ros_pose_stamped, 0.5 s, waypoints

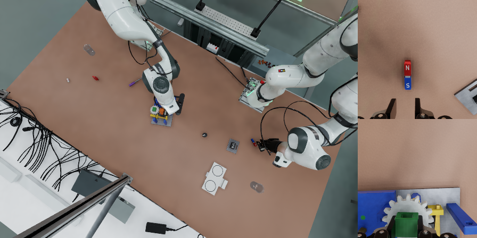R 427 19 121, 0 2 -100, 95 31 1, 29. L 306 652 84, -14 -21 -97, 82 -57 0, 27. Camera 594 201 971, -16 -10 -98, -51 86 -1
right_pose: {position: {x: 0.4271, y: 0.0195, z: 0.1214}, orientation: {x: -0.586, y: -0.810, z: -0.008, w: 0.007}}
right_gripper: {position: 0.0287}
left_pose: {position: {x: 0.3061, y: 0.6518, z: 0.0841}, orientation: {x: 0.878, y: 0.462, z: -0.114, w: 0.061}}
left_gripper: {position: 0.0268}

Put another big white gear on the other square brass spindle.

right_pose: {position: {x: 0.4349, y: 0.0265, z: 0.1021}, orientation: {x: -0.576, y: -0.817, z: -0.008, w: 0.009}}
right_gripper: {position: 0.0000}
